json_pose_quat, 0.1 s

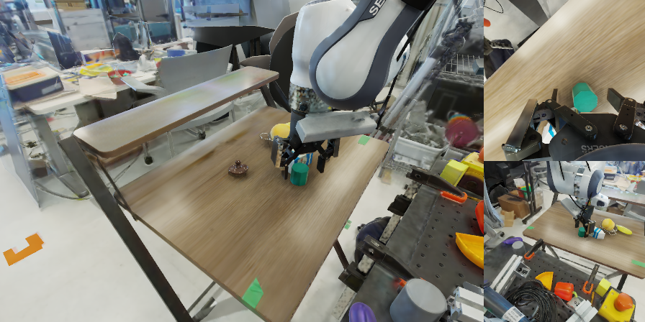R 546 39 27, -3 0 -100, 49 87 -1, 85. Camera 306 467 401, 58 -57 -58, -69 -72 1
{"arm": {"position": [0.546, 0.039, 0.027], "rotation": [0.015, -0.255, -0.967, 0.003], "gripper": 0.085}}

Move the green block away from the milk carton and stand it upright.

{"arm": {"position": [0.552, 0.038, 0.024], "rotation": [0.002, -0.242, -0.970, 0.000], "gripper": 0.043}}
